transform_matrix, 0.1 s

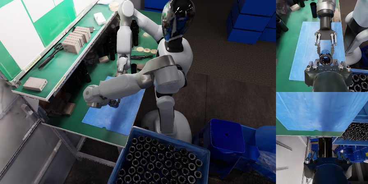R 388 225 155, 25 83 -50, -96 29 0, 47. L 393 242 199, -14 -48 -87, -96 29 0, 46. Camera 257 899 1093, -3 -64 -77, -100 5 0
right matrix: -0.148 -0.956 0.252 0.388 -0.476 0.292 0.830 0.225 -0.867 0.003 -0.499 0.155; gripper: 0.047
left matrix: -0.254 -0.956 -0.143 0.393 -0.828 0.292 -0.479 0.242 0.500 -0.003 -0.866 0.199; gripper: 0.046

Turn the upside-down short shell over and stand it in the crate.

right matrix: -0.148 -0.956 0.252 0.388 -0.476 0.292 0.829 0.225 -0.867 0.003 -0.499 0.155; gripper: 0.035
left matrix: -0.250 -0.957 -0.150 0.391 -0.828 0.291 -0.479 0.243 0.502 0.004 -0.865 0.198; gripper: 0.030
